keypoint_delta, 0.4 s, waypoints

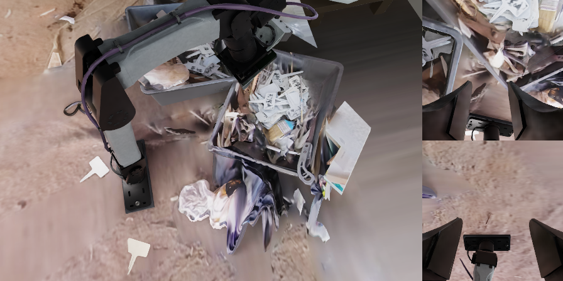R 136 473 -240, 44 89 10, 20 2 -98, 87. L 55 580 395, 29 94 18, 56 -1 -83, 47. Camera 772, -3 93 36, 100 3 0

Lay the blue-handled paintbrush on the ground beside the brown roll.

R500500500 L620589453534481518548480516
